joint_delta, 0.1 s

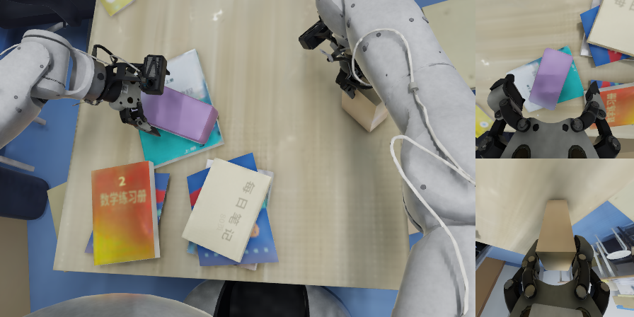R joints -1 -75 -13 -36 -2 -21 80, 537 -232 128, -10 -10 -99, 71 -71 0, 60. L joints 24 -45 -20 -77 45 -57 -32, 475 174 159, 7 -51 -85, -100 -1 -8, 121. Camera 190 -177 869, 23 23 -94, 10 -97 -22

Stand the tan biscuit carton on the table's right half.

R500500500499500500500532
